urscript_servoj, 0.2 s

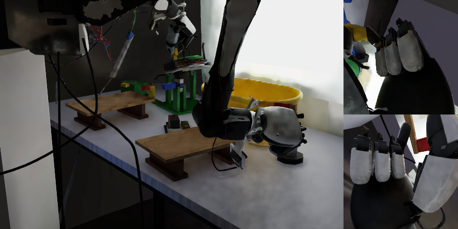R joints -77 -57 45 -112 -89 146, 385 -298 75, 71 64 -29, -68 74 -4, 32, tips 33 103 75, 35 46 80, 22 77 10, 38 76 -3, 52 74 -17. L joints 2 -70 101 -142 -39 -137, 601 343 187, -8 -12 -99, 98 16 -10, 17, tips 33 -90 72, 34 -46 74, 21 -71 12, 36 -70 -1, 51 -70 -13. Camera -400 -886 438, 60 74 -30, 78 -63 0
servoj([-1.3378, -0.9924, 0.7925, -1.9621, -1.5581, 2.5547]) # right
rq_move(170) # right
set_thumb([0.033, 0.103, 0.075]) # right
set_index([0.035, 0.046, 0.080]) # right
set_middle([0.022, 0.077, 0.010]) # right
set_ring([0.038, 0.076, -0.003]) # right
set_little([0.052, 0.074, -0.017]) # right
servoj([0.0295, -1.2231, 1.7562, -2.4811, -0.6858, -2.3966]) # left
rq_move(208) # left
set_thumb([0.033, -0.090, 0.072]) # left
set_index([0.034, -0.046, 0.074]) # left
set_middle([0.021, -0.071, 0.012]) # left
set_ring([0.036, -0.070, -0.001]) # left
set_little([0.051, -0.070, -0.013]) # left

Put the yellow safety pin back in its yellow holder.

rq_move(152) # right
set_index([0.035, 0.047, 0.079]) # right
servoj([-0.0674, -1.1082, 1.6580, -2.5090, -0.6605, -2.2764]) # left
rq_move(255) # left
